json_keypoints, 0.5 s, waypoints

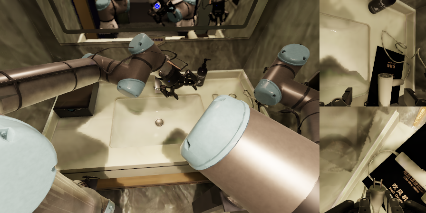R 322 -506 183, 15 -24 -96, -54 79 -28, 26. L 351 -149 237, 0 -60 -80, 0 -80 60, 87. Camera -115 9 777, 60 -5 -80, -7 -100 1
{"right": {"points": [304.7, -477.2, 297.7, 334.7, -524.3, 189.1, 309.8, -488.1, 176.1]}, "left": {"points": [350.8, -76.9, 332.6, 350.8, -192.2, 269.5, 350.9, -106.7, 204.6]}}

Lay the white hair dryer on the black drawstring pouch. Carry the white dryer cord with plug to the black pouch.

{"right": {"points": [295.9, -471.4, 243.4, 319.8, -501.1, 129.2, 309.7, -484.4, 124.5]}, "left": {"points": [350.7, -76.9, 332.4, 350.7, -192.3, 269.3, 350.8, -106.5, 204.3]}}
